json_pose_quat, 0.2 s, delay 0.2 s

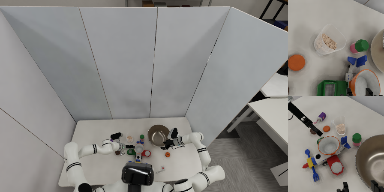R 354 -227 196, 18 54 -82, 84 -52 -16, 49. L 372 34 122, 27 -47 -84, -3 -88 48, 32. Camera -84 -34 1295, 66 -4 -75, -4 -100 1
{"right": {"position": [0.354, -0.227, 0.196], "rotation": [0.208, -0.846, -0.441, -0.216], "gripper": 0.049}, "left": {"position": [0.372, 0.034, 0.122], "rotation": [0.246, 0.960, 0.018, 0.135], "gripper": 0.032}}

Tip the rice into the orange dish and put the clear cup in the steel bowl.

{"right": {"rotation": [0.208, -0.846, -0.442, -0.216], "gripper": 0.050}, "left": {"position": [0.381, 0.049, 0.118], "rotation": [0.301, 0.930, 0.190, 0.092], "gripper": 0.033}}
